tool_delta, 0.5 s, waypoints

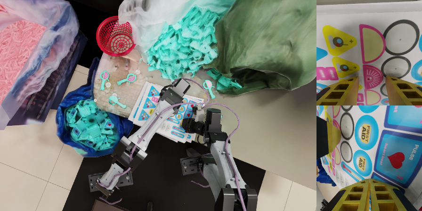R 123 886 -3, -61 75 27, 76 65 -8, 0. L 47 882 77, -1 100 -1, 93 0 -37, 36. Camera 918, 0 100 9, 100 0 0

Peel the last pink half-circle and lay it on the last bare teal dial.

R491512504495498502500 L498500517501498500501
